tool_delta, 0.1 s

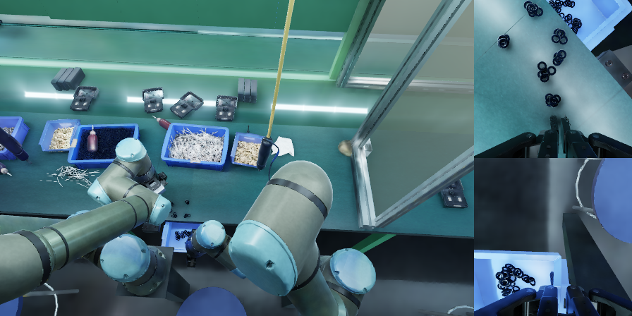R -162 1059 232, -34 94 5, -5 3 -100, 7. L -293 976 425, 0 100 0, -72 0 -70, 6. Camera 1002, 1 86 51, 100 -1 0

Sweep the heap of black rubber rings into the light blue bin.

R500500500500500500493 L504505512499499494501
